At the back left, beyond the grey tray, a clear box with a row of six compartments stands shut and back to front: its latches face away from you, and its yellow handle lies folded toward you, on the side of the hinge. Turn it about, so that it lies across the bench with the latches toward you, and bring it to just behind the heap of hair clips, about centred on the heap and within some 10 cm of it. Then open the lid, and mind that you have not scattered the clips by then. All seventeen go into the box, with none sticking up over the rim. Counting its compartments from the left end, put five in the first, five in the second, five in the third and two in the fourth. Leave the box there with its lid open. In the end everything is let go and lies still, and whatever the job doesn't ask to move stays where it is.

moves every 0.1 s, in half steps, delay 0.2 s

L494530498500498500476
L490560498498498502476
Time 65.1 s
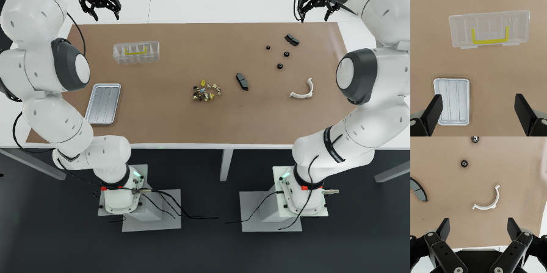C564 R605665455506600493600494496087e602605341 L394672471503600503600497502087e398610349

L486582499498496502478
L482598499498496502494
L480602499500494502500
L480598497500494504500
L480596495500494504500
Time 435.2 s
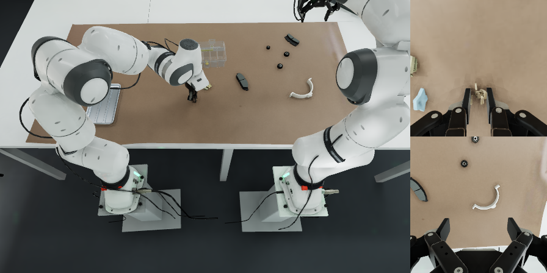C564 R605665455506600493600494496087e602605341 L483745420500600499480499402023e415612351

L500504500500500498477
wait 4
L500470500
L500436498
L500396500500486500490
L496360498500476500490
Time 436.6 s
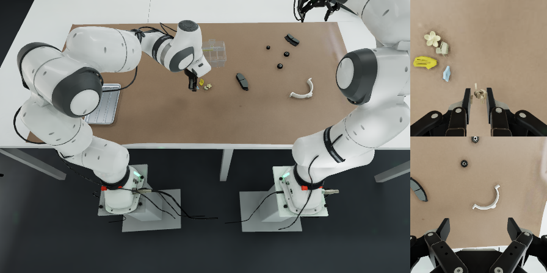C564 R605665455506600493600494496087e602605341 L484724424500600501490501401023e412609342

L494438510
L498470496494500498490
L498484488494500500490
L497486486494502500490
L498486488494502498490
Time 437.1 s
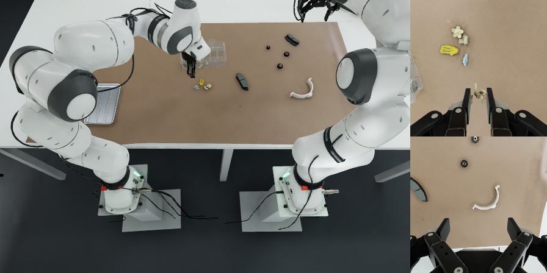C564 R605665455506600493600494496087e602605341 L483710429500600502493502400023e410608338

L498486488
L498486488
L498486488
L498486488
L498486488
L498486490
L498486494
L498488496
L498492494
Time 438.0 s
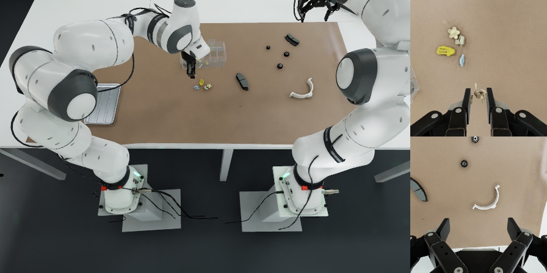C564 R605665455506600493600494496087e602605341 L483709428501600500492500400023e410608338

L498492494
L498494494
L498494494
L498494494
L498494494
L498494494
L498494496
L498494496
L498496498
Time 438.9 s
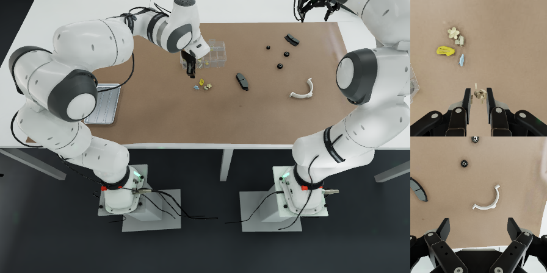C564 R605665455506600493600494496087e602605341 L483708428501600499492500400023e410608338

hold
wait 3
L497508528500496502490
L496516556
L495522584500492502490
L501526582500494502490
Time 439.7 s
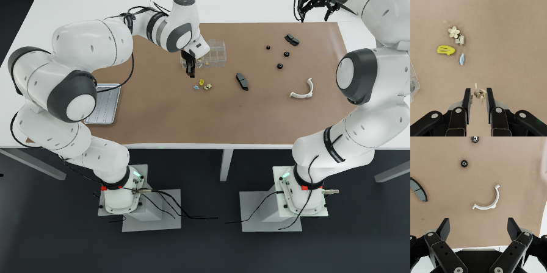C564 R605665455506600493600494496087e602605341 L482708429501600500493500400023e410608338

L504536596500494502490
L506542604500494502490
L506542616500494504490
L508538600500494504490
L508540604500492504490
